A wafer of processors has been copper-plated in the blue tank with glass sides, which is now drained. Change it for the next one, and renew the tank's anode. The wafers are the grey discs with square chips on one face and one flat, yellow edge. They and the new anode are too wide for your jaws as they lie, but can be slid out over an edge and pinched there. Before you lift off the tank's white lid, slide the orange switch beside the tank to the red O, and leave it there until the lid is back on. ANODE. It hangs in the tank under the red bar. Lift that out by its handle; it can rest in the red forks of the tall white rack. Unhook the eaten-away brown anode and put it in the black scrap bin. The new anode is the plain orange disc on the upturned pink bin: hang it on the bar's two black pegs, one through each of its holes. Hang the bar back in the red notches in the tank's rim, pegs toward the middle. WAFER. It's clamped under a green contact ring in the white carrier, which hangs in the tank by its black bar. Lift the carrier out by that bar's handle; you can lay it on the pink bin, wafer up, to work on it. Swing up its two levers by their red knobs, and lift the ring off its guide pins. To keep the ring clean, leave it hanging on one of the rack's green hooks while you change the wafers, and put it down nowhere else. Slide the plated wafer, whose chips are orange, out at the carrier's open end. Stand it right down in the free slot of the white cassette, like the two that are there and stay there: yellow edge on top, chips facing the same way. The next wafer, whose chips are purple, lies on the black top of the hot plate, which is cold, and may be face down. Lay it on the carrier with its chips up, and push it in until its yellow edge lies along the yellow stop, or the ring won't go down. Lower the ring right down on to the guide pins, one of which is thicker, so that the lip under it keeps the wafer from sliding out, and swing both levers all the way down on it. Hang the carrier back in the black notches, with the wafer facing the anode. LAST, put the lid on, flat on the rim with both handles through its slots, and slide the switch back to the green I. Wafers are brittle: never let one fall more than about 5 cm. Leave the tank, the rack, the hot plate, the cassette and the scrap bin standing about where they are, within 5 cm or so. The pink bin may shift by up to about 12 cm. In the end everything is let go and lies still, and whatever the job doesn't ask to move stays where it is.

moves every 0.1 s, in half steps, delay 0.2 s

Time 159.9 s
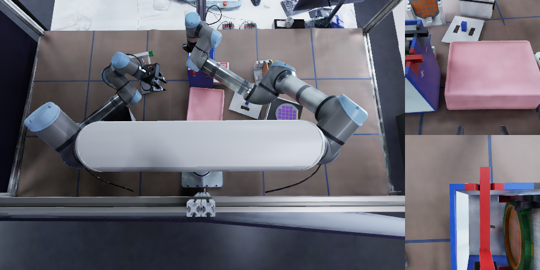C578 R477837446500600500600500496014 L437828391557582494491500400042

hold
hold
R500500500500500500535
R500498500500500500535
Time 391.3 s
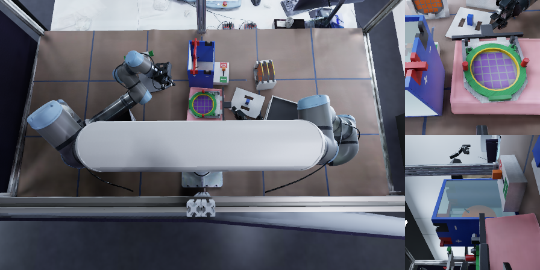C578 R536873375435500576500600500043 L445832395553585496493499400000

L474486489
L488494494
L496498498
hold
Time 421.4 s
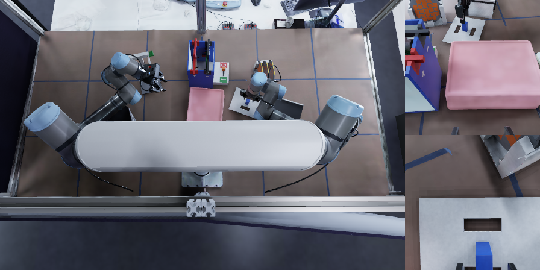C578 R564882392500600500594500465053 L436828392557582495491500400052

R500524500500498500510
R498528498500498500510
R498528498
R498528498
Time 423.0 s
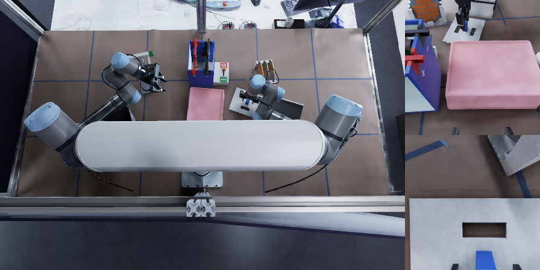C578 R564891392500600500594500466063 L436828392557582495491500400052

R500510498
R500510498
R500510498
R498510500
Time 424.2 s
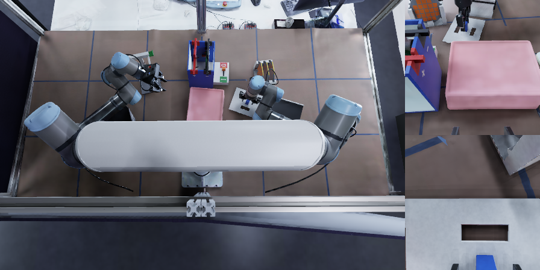C578 R564894392500600500594500466063 L436828392557582495491500400052

R500500498500502500460
R500500500500502500460
R500500500500502500460
hold
R500500500500500500460
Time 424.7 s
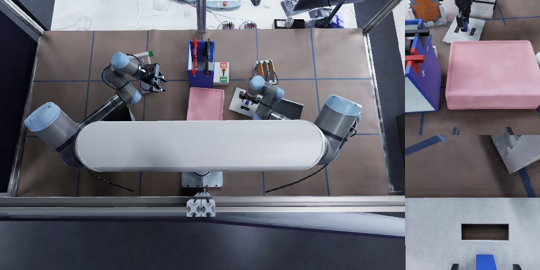C578 R564894392500600500594500465056 L436828392557582495491500400052

R500500500500500500467
R500500500500500500478
R500500500500500500478
R500488500500500500478
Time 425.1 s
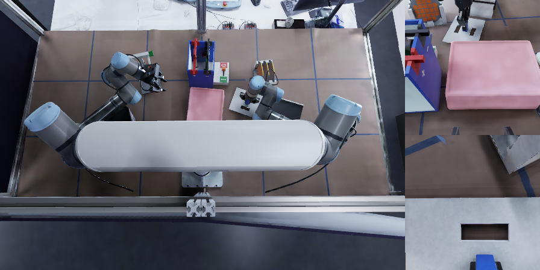C578 R564894392500600500594500465023 L436828392557582495491500400052

R500476500
R500464500
R500454502
R500448502
R500450502
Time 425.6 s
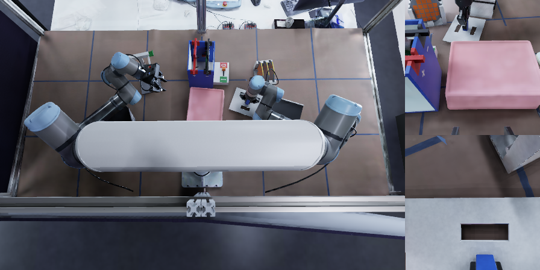C578 R564892392500600500594500465023 L436828392557582495491500400052

R500462502
R500474502
R500484502
R500490502
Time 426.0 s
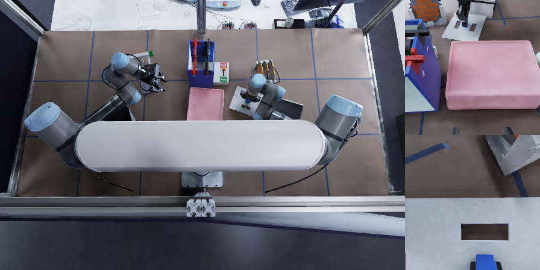C578 R564887392500600500594500465023 L436828392557582495491500400052

R500494502
hold
hold
hold
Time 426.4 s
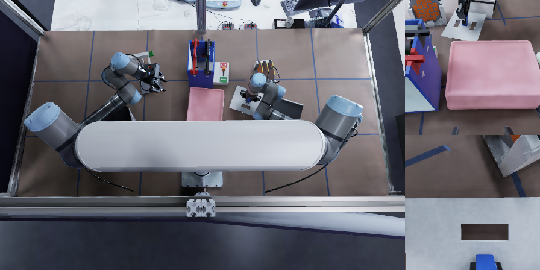C578 R564885392500600500594500465023 L436828392557582495491500400052

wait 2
R492456512500516504490
R481368529500546510490
R477320535501562514490
R479338529500554512490
R487382519500538508490
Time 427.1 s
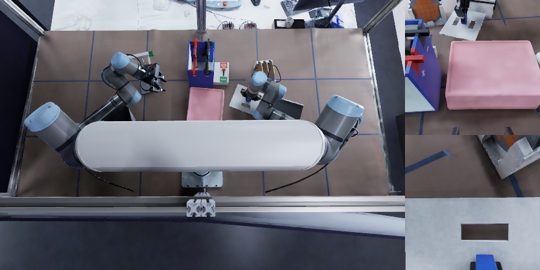C578 R563880393499600500591501459023 L436828392557582495491500400052

R492432510500522504490
R496464504500510502490
R496482502
R498490500
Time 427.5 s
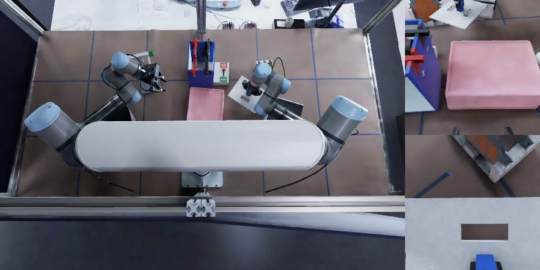C578 R561864396495600501582505443023 L436828392557582495491500400052

R498496500
hold
hold
R487484521502506502490
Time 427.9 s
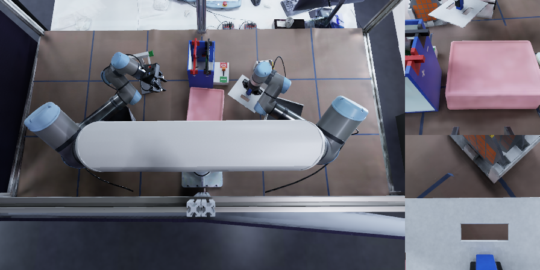C578 R561862396494600501581505442023 L436828392557582495491500400052

R455432574508524506490
R415356643516548511490
R423366633514544509490
R399296676521560515490
R425338633516546511490
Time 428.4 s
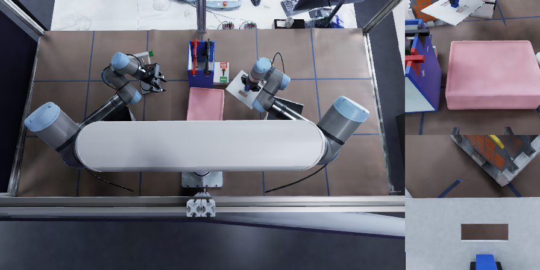C578 R556855404492600504576509435023 L436828392557582495491500400052

R414280653521558517490
R436330615515544513490
R435298619517550515490
R446320598515542513490
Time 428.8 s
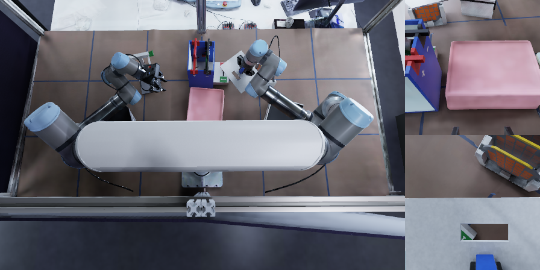C578 R545833422489598514559518421023 L436828392557582495491500400052

R461362572510532510490
R474408547506520506490
R487450527504512504490
R495478514
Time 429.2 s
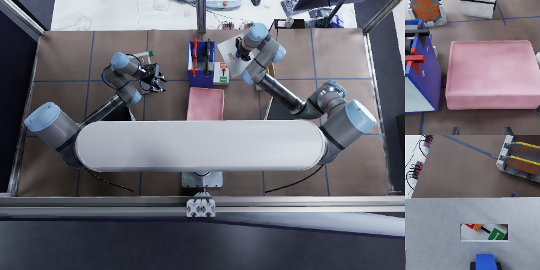C578 R539811434486597522543526414023 L436828392557582495491500400052

R498492508
R500498504
hold
hold
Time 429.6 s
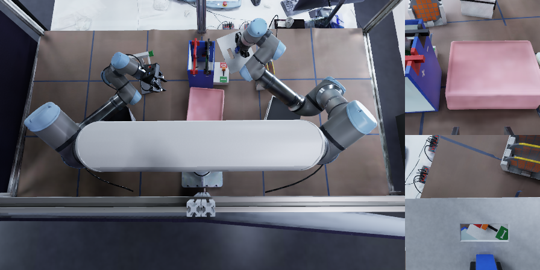C578 R537807436486596524540528412023 L436828392557582495491500400052

hold
R490506506498502500490
R459516520492510498490
R415530539484522499490
R362544553476534497490
R316552557468546495490
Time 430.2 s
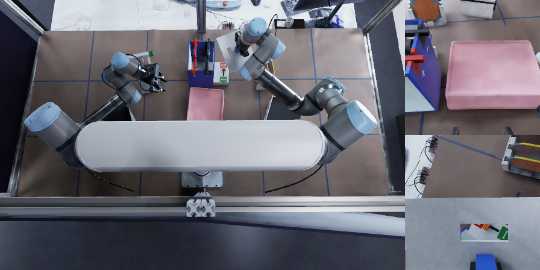C578 R536807438487596524538527411023 L436828392557582495491500400052

R282550552466554493490
R265542537464558489490
R269530519465556487490
R294518502469550487490
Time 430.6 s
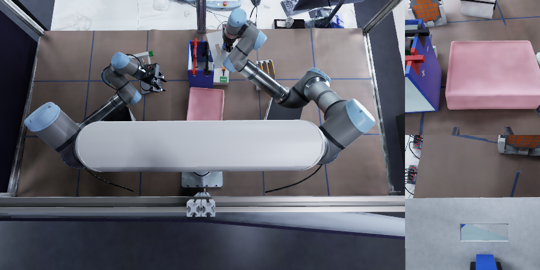C578 R517813445492599515522516404023 L436828392557582495491500400052

R340510490478538489490
R393506488484526493490
R436504488490516496490
R466502489494508498490
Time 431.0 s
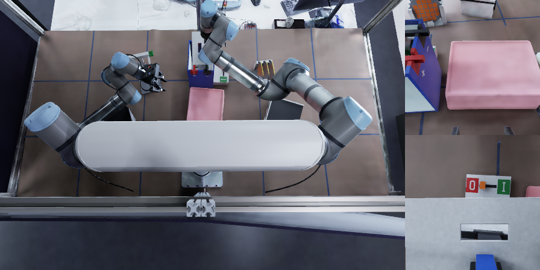C578 R493815447498600503502503400023 L436828392557582495491500400052

R482502491
R490502492
R494502494
R496502494
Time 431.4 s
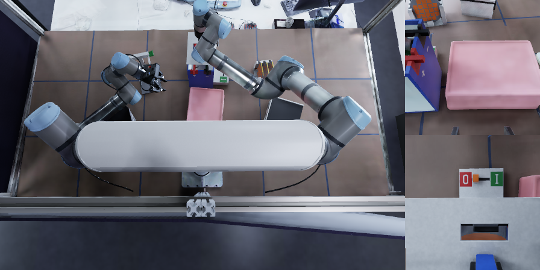C578 R487816447500600500496500400023 L436828392557582495491500400052

R498502496
hold
hold
hold
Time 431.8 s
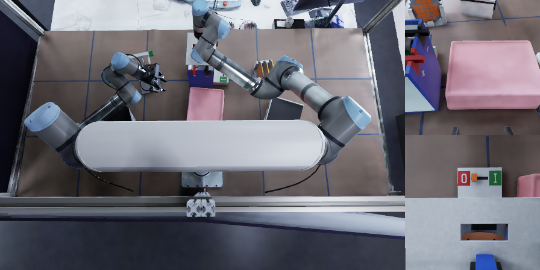C578 R486816446500600500496500400023 L436828392557582495491500400052

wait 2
R500510500
R502522502
R502534502
R502542502
R502536502
R502534500
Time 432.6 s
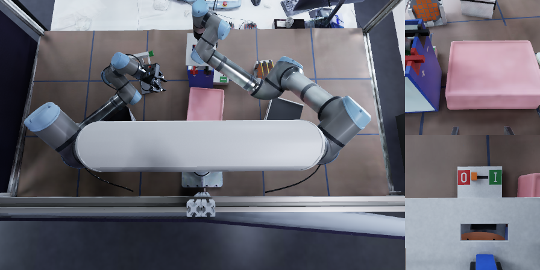C578 R486817446499600500497500400023 L436828392557582495491500400052

R502532500
R502532500
R504532502
R504532502
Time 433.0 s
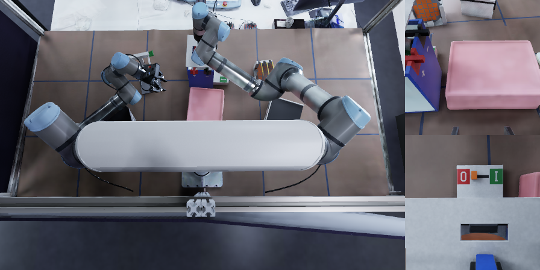C578 R486821446499600500497500400023 L436828392557582495491500400052

R504532502
R504530502
R502526502
R502524502
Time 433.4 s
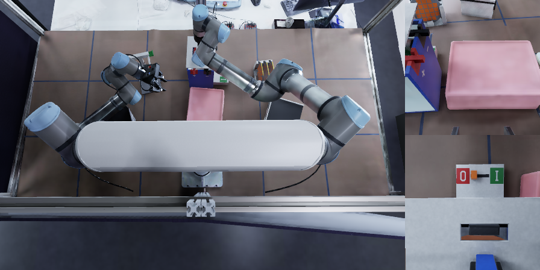C578 R486824446499600500497500400023 L436828392557582495491500400052

R502522502
R502522500
R504520500
R504520500
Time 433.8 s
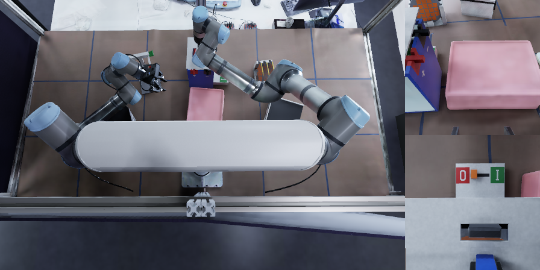C578 R486827446499600500497500400023 L436828392557582495491500400052

R504516502
R504516502
R502514502
R502514502
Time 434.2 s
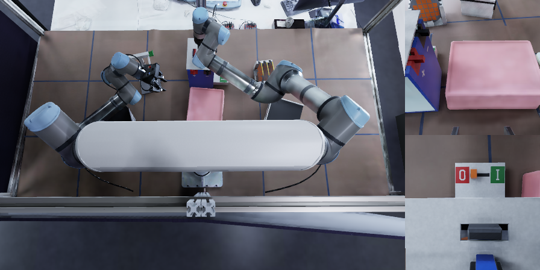C578 R486829446499600500497500400023 L436828392557582495491500400052

R502514502
R502514502
R504514500
R504514500
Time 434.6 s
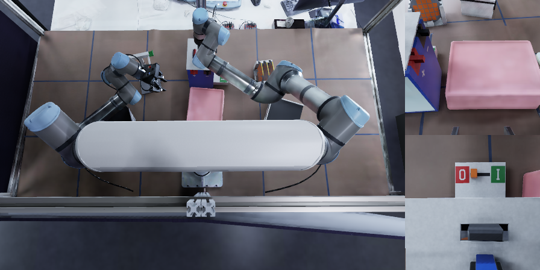C578 R486830446499600500497500400023 L436828392557582495491500400052

R504514500
R502512500
R502510502
R502512502
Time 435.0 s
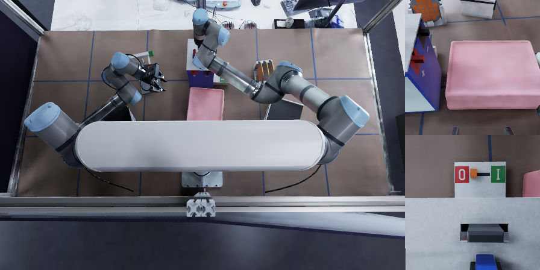C578 R486831446499600500497500400023 L436828392557582495491500400052

R504512502
R504512502
R504512502
R504510502
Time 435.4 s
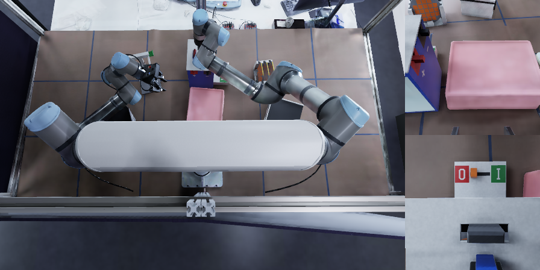C578 R486832446499600500497500400023 L436828392557582495491500400052

R502508500
R502506500
R502506500
R502504500
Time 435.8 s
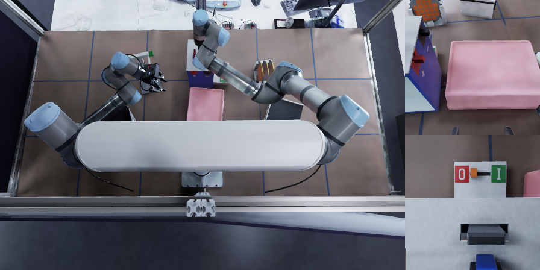C578 R486832446499600500497500400023 L436828392557582495491500400052

R502504502
hold
hold
hold
R500498500502500500533
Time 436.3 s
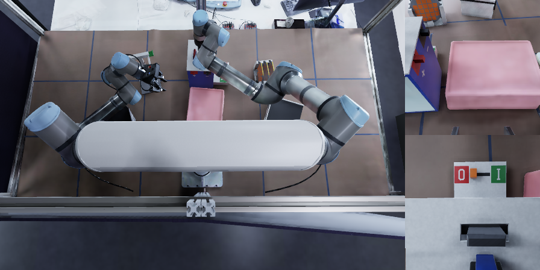C578 R486833446500600500497500400023 L436828392557582495491500400052

R500498500502500500533
R500498500502500500533
R500498498500500500533
R498498498500500500528
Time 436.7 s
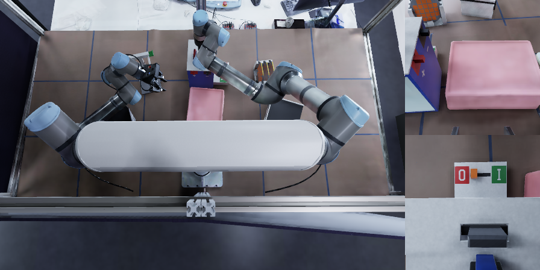C578 R487833446500600500496500400026 L436828392557582495491500400052

R498500498500500500510
hold
hold
hold
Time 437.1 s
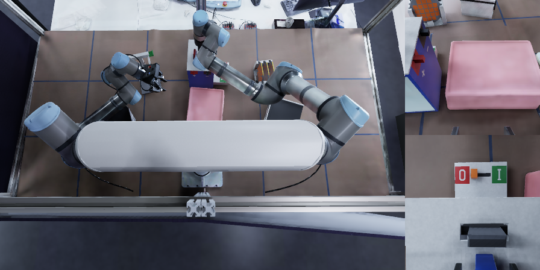C578 R487833446500600500496500400056 L436828392557582495491500400052

R500474502
R500426502
R500400502
R500406504
R500430504
R500458504
R500476504
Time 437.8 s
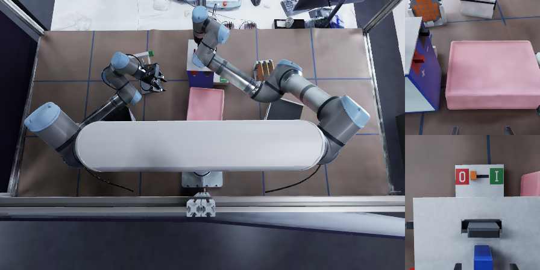C578 R486825446500600500496500400056 L436828392557582495491500400052

R500484504
R500490504
R500494504
R500500502
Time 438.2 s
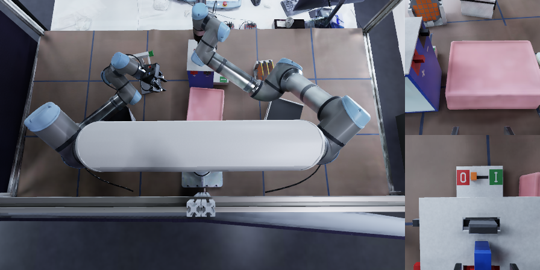C578 R486821446500600500496500400056 L436828392557582495491500400052

hold
R500504500
R500504500
R502504500
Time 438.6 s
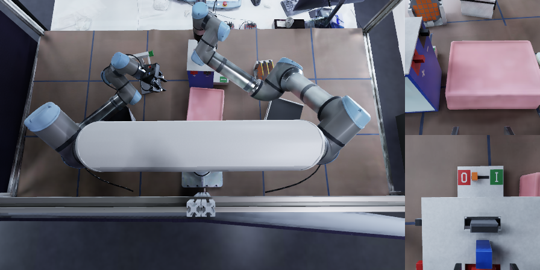C578 R486820446500600501496501400056 L436828392557582495491500400052

R502504500
R502504498
R502504498
R502504498
R502504498
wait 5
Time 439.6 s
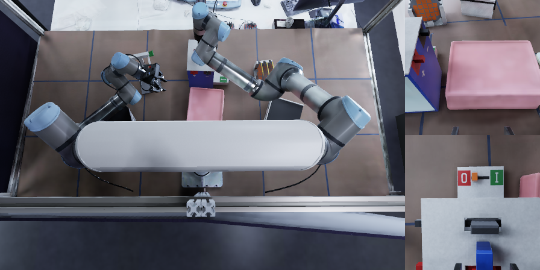C578 R487821446500600500496500400056 L436828392557582495491500400052

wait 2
R545506522500502500500
R651518564502510498500
R756524596506518498500
R738518591506518498500
R733514579506518498500
R662508552504512498500
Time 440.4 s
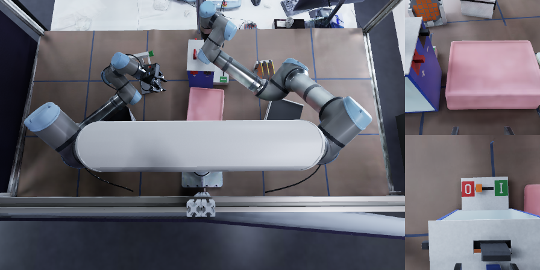C578 R500823451501600501493501400056 L436828392557582495491500400052

R605504532504508498500
R561500520
R532498511
R516498507
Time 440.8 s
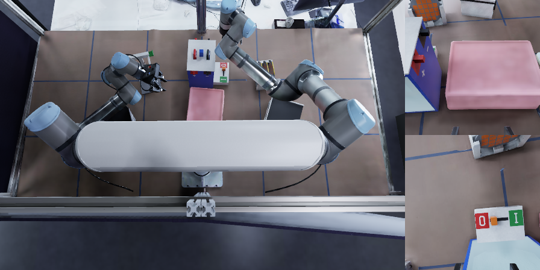C578 R522825458502600503487503401056 L436828392557582495491500400052

R510496506
R506496506
R502498504
hold
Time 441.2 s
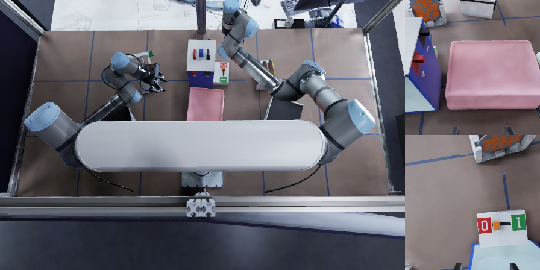C578 R525825459502600503487504401056 L436828392557582495491500400052

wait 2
R496524498498498500500
R492586490498494500500
R489670476496490502500
R488756454494486502500
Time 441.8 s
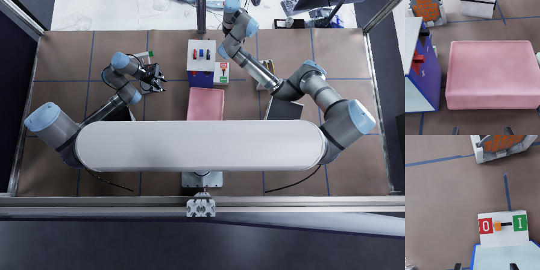C578 R525825460502600504487504401056 L436828392557582495491500400052

R490726458494488502500
R496754440494488502500
R501748430494488502500
R502694440496490502500
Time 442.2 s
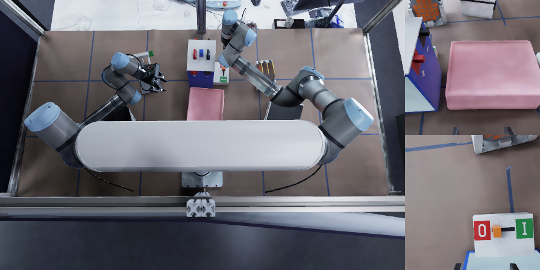C578 R524848457501600502491502400056 L436828392557582495491500400052

R504660444496492502500
R502604460
R501564472
R499538482
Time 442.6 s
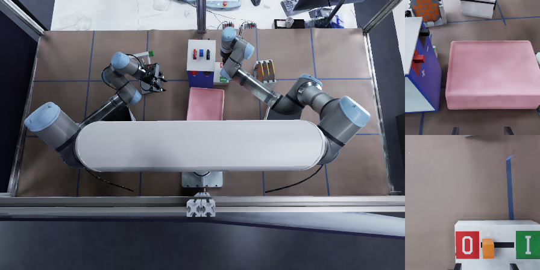C578 R524872451500600501496501400056 L436828392557582495491500400052

R498520488
R498512492
R498508494
R498506494
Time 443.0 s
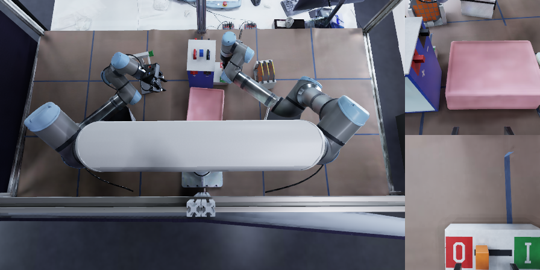C578 R524877449500600500497500400056 L436828392557582495491500400052

R498504496
hold
hold
hold
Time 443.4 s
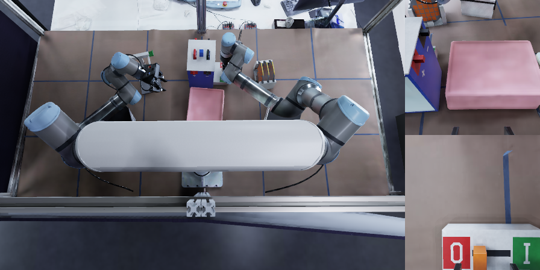C578 R524878448500600500497500400056 L436828392557582495491500400052

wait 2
R500510502
R500522502
R500526502
R500534500
R498538500
R498542500
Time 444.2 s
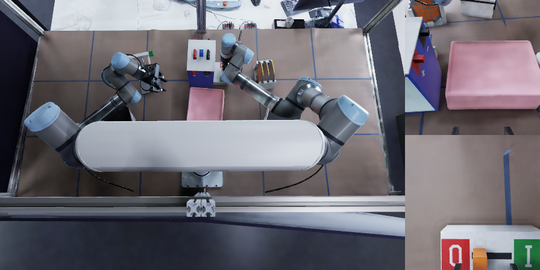C578 R524880448500600500497500400056 L436828392557582495491500400052

R498544500
R496534490
R495522480
R495512474
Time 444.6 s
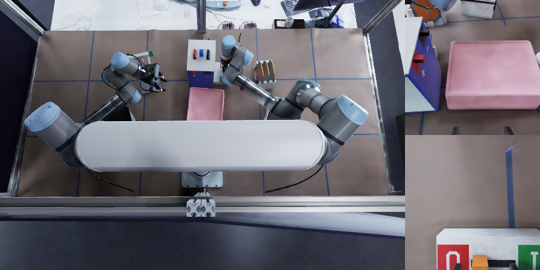C578 R525885448500600500496500400056 L436828392557582495491500400052

R499506472
R497502472
R499500472
R497500474
